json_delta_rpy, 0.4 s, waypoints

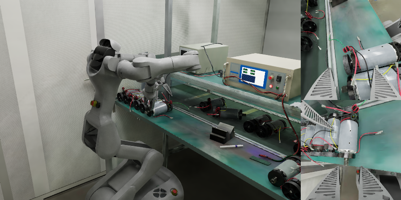R 237 130 110, 25 40 -88, 3 -91 -40, 57. L 457 202 107, 3 -46 -89, -94 30 -18, 119. Base. Camera -916 -1247 815, 61 72 -34, 76 -65 0

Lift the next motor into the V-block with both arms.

{"right": {"position": {"x": 0.1, "y": 10.2, "z": -3.4}, "rotation": {"roll": 1.0, "pitch": 1.0, "yaw": -2.5}, "grip": 0.49}, "left": {"position": {"x": 6.7, "y": 2.3, "z": 8.5}, "rotation": {"roll": 0.0, "pitch": -1.0, "yaw": 0.2}, "grip": 1.00}, "base": {"forward": 0.1, "left": 0.0, "turn_left": 0.0}}
